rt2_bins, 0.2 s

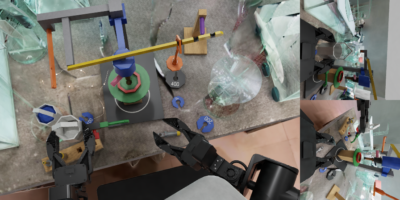R 307 -40 114, 70 55 -46, 64 -77 6, 40. L 361 200 191, 99 -7 -14, -7 -100 -1, 64. Camera 200 16 977, 22 -5 -97, -23 -97 0

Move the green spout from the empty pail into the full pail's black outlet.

0 126 151 145 121 138 169 160 128 128 128 128 128 128 191
